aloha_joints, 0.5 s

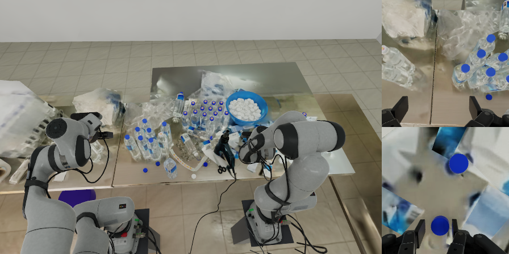R joints -3 7 3 -165 -3 176 7, 364 -384 21, 9 0 -100, -8 -100 -1, 43. L joints 4 -63 6 -160 3 124 7, 349 439 393, 45 0 -89, 0 -100 0, 90. Camera -200 24 1236, 56 -3 -83, -8 -100 -1
[0.063, -1.093, 0.106, -2.795, 0.050, 2.162, 0.118, 1.00, -0.060, 0.114, 0.053, -2.887, -0.048, 3.073, 0.120, 0.48]

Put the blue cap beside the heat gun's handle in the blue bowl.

[0.063, -1.093, 0.106, -2.795, 0.050, 2.162, 0.118, 1.00, -0.060, 0.114, 0.042, -2.887, -0.075, 3.074, 0.129, 0.44]
